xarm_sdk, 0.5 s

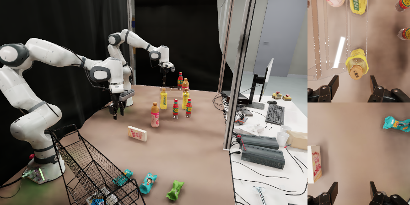R 304 -237 271, 0 -1 -100, -25 -97 1, 60. L 409 525 258, 1 0 -100, 28 -96 0, 60. Camera 810 -1182 805, -26 88 -39, 96 28 0
right.set_servo_cartesian([303.6, -236.9, 271.1, 179.6, 0.1, -14.2])
right.set_gripper_position(581)
left.set_servo_cartesian([409.1, 525.1, 258.3, 179.9, -0.6, 16.1])
left.set_gripper_position(579)

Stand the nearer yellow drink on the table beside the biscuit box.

right.set_servo_cartesian([303.5, -237.0, 271.1, 179.6, 0.2, -14.2])
right.set_gripper_position(582)
left.set_servo_cartesian([411.4, 523.6, 208.5, 179.9, -0.2, 16.1])
left.set_gripper_position(192)
